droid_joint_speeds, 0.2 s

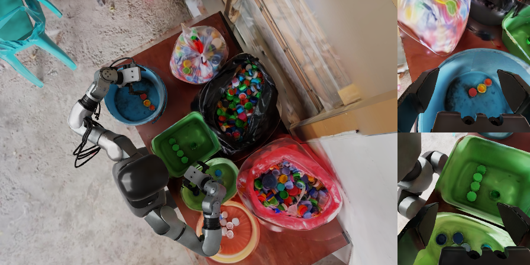R joints -53 -67 37 -36 30 29 72, 160 -50 145, -30 59 -75, 90 43 -2, 81. L joints 43 62 72 -15 -43 43 -65, 169 344 184, 65 -31 -69, -42 -91 1, 81. Camera 214 -11 1454, 4 6 -100, 88 -48 0

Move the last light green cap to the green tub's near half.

[0.01, -0.01, -0.01, -0.01, 0.00, 0.00, -0.01, 0.00, 0.00, 0.00, 0.00, 0.00, 0.00, 0.00, 0.00, 0.00]
